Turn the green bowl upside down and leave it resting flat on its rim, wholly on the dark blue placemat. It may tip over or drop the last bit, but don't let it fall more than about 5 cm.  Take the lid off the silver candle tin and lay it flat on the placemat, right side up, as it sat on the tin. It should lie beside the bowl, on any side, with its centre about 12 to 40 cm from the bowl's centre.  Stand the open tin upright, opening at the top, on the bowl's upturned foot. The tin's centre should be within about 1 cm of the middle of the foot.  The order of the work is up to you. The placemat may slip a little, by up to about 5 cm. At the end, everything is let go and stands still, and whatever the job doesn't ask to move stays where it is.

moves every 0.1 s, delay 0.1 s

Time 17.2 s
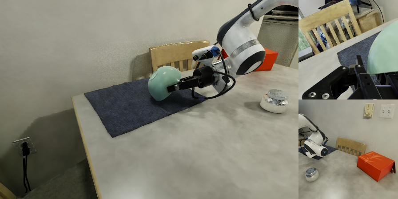C531 R516570384406517470478540589021e633476337

hold
R508502501501500495500
R516506503503499492500
R524509506504500490500
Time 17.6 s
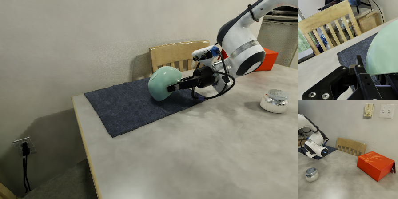C531 R516570385407518469479541589021e633476338

R529510508505500487500
R533509508505500486500
R536508506505500486500
R539506505506500487500
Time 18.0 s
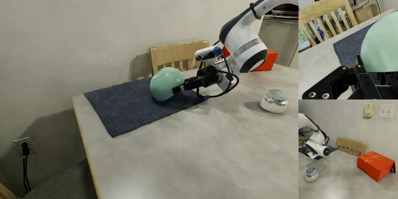C531 R524574389409528470482539590021e634474338

R542505505506500488500
R544502505506500490500
R545500505505499491500
R544486505509498491512
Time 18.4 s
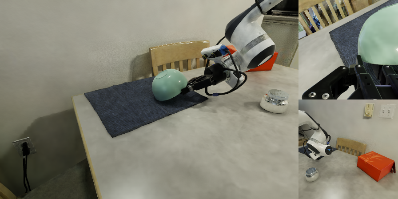C531 R533576392411535471485537592021e636470337

R541473503512496490512e515453485
R533462500514495490520
R527457498515496491511
R520467494511497493510
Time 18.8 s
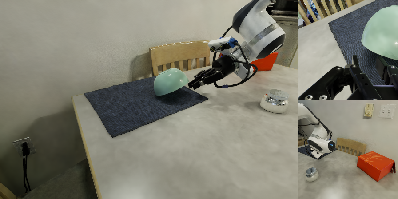C531 R541569396415544471483529594041e639463336

R516481491507499494500
R514494490504499495500
R512502491503500496500
R511503492503500496500
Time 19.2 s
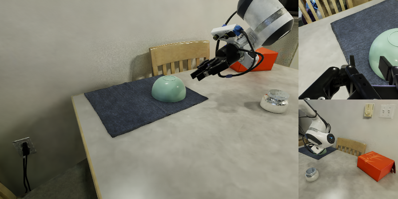C531 R543564395417547472482526595044e641456333

R510501494503500497500
R508499495503500497500
R506497496503500498500
R503498497
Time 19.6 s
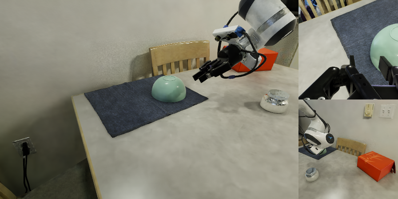C531 R545564394418550473483525595044e641455332

R501499498
hold
R499502501
R499502502
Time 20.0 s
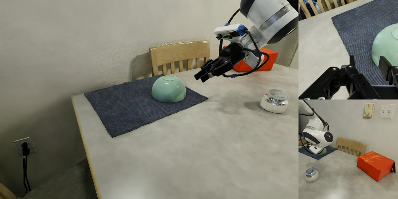C531 R546564393418551473483524596044e641453330

R498501502
R498501502
R497501502
R497501502
R497501502
R497501502
R498501502
R498501502
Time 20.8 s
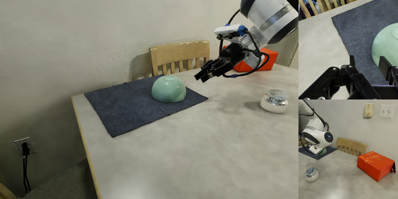C531 R546564393418551473484524596044e641453330

R498501502
R498500502
R498500502
R498499502
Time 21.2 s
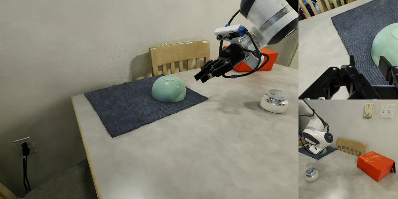C531 R545564393418551473484524596044e641454331

R499499501
hold
hold
hold
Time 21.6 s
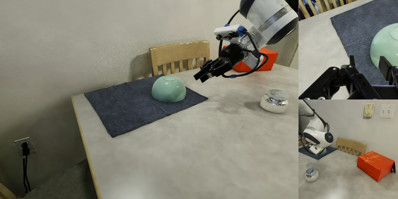C531 R545564394418550474484524596044e640454331

hold
R501488499500500499530
R503477499500500498530
R518476497502501494540
R534477493503502491532
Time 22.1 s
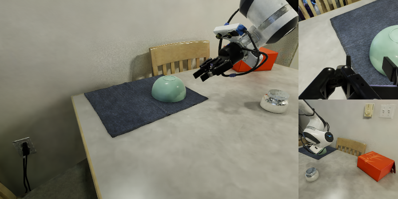C531 R544561395417550474484522596063e641452330

R545483489504502488524
R555491485504502486516
R559496482504503485508
R561499481504503484500
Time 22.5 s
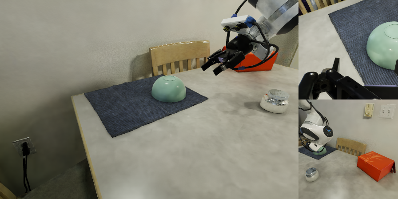C531 R557559395422559479488519598087e644444325

R562501480504503484500
R561501480505503484500
R560501480505503485500
R560500480505503485500
